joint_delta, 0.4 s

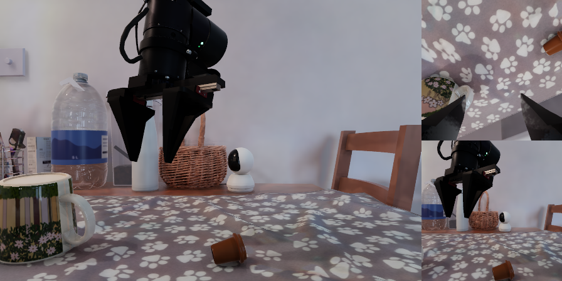R joints -40 124 111 -89 2 -7, 279 -242 118, -17 10 -98, -55 -84 1, 53. Camera -51 -313 131, 100 0 0, 0 -100 -1

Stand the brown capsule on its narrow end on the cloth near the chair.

R434554567492458628499
